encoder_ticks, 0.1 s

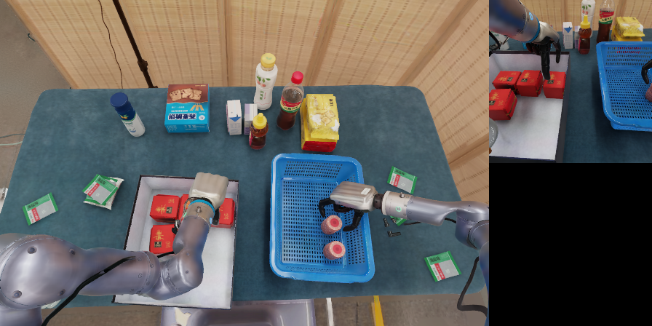R joints 41 -75 -5 -40 -138 67 74, 348 -307 58, -56 45 -70, 71 69 -13, 57, tips -21 84 123, -36 132 136, -34 80 85, -48 80 71, -62 79 58. L joints -104 -84 -5 -97 -26 54 48, 414 4 103, -17 -13 -98, 94 -31 -13, 85, tips -5 74 136, 7 146 142, 19 78 94, 34 77 79, 51 79 68. Camera 199 -22 831, 41 -7 -91, -12 -99 2
2511,1189,1996,1598,480,2810,2885,57,-21,84,123,-36,132,136,-34,80,85,-48,80,71,-62,79,58,859,1088,1996,939,1755,2658,2594,85,-5,74,136,7,146,142,19,78,94,34,77,79,51,79,68

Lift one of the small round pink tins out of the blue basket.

2510,1183,1996,1605,480,2811,2888,57,-21,84,123,-36,132,136,-34,80,85,-48,80,71,-62,79,58,851,1108,1992,923,1740,2654,2600,90,-5,74,136,7,146,142,19,78,94,34,77,79,51,79,68
